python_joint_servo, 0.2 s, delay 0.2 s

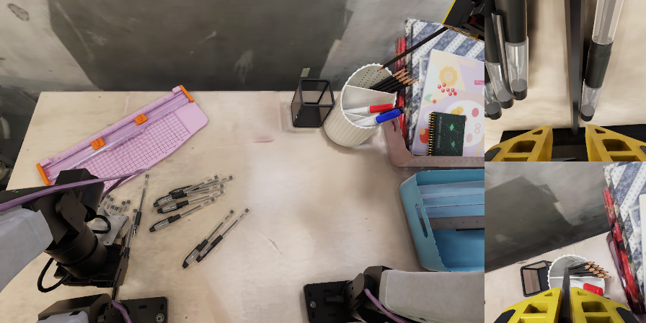R joints -24 91 102 -62 -16 4, 385 -347 317, 66 1 -75, -28 -92 -26, 6. L joints 3 72 28 -66 -3 8, 75 243 31, -34 3 -94, -9 -100 0, 23. Camera 72 4 571, 39 -6 -92, -7 -100 3
right.servo_j([-0.411, 1.594, 1.779, -1.086, -0.275, 0.076])
right.gripper.move(0.006)
left.servo_j([0.061, 1.257, 0.490, -1.145, -0.052, 0.148])
left.gripper.move(0.023)

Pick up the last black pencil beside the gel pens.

right.servo_j([-0.411, 1.594, 1.779, -1.083, -0.281, 0.075])
right.gripper.move(0.000)
left.servo_j([0.056, 1.255, 0.486, -1.171, -0.053, 0.142])
left.gripper.move(0.024)
